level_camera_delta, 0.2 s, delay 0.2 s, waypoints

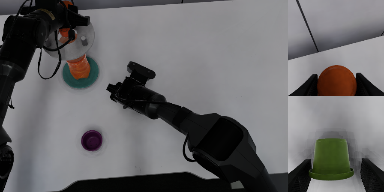R -37 925 357, -3 95 31, 90 16 -41, 60. L -200 695 512, 14 67 73, 98 1 -19, 45. Camera 947, 0 93 37, 100 0 0

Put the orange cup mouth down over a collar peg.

R498497505502501503499 L502503499500500500487
